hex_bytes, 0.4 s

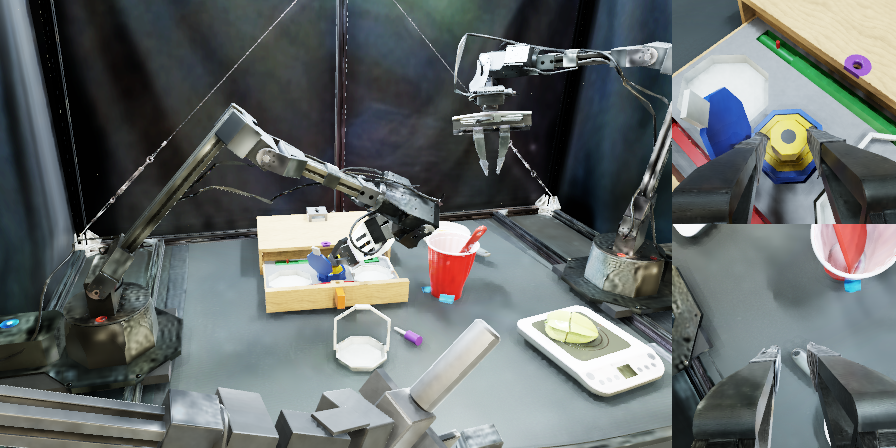R 315 299 997, -1 85 -53, -96 13 23, 15. L 6 451 904, -70 54 47, 56 0 83, 22. Camera 525, 0 39 92, 100 -1 0

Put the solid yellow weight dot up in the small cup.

800800800800800800C1C7E4809817800800800D36
